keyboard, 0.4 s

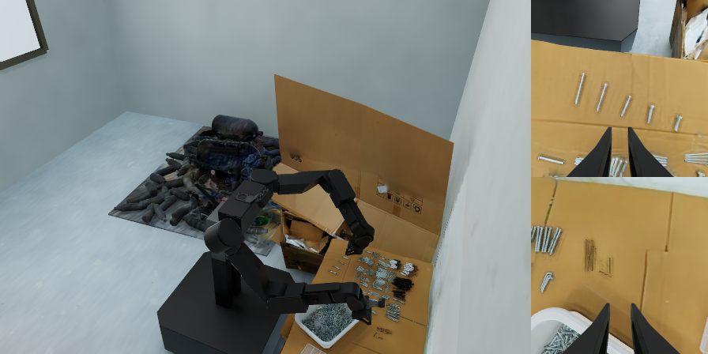R 426 1416 1041, 49 86 -14, -28 0 -96, 20. L 415 1450 1468, -44 88 16, 31 -2 95, 15. Camera 1546, 0 56 83, 100 0 0

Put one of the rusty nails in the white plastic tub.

R> d45 f60 s2 q1 j3 L> r1 s1
